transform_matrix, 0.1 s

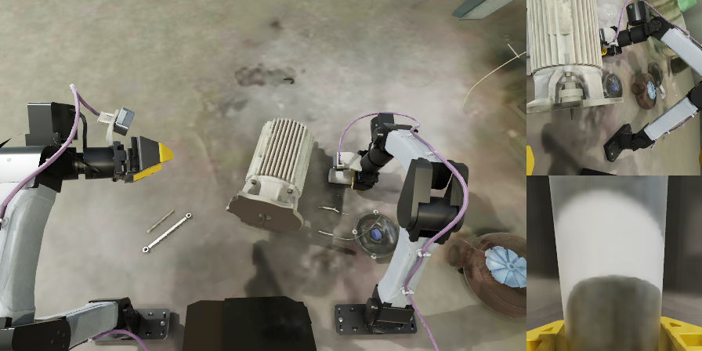R 398 -319 22, 2 20 -98, 99 -12 -1, 43. L 282 174 349, 27 -87 -42, -23 -48 85, 90. Camera -26 -16 886, 45 -2 -89, -2 -100 1
right matrix: 0.120 0.993 0.019 0.398 0.971 -0.121 0.205 -0.319 0.206 -0.006 -0.979 0.022; gripper: 0.043
left matrix: 0.933 -0.234 0.274 0.282 0.134 -0.479 -0.867 0.174 0.334 0.846 -0.416 0.349; gripper: 0.090

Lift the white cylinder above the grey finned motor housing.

right matrix: 0.121 0.992 0.021 0.398 0.971 -0.123 0.204 -0.319 0.205 -0.005 -0.979 0.022; gripper: 0.033
left matrix: 0.932 -0.236 0.274 0.282 0.134 -0.478 -0.868 0.174 0.336 0.846 -0.414 0.349
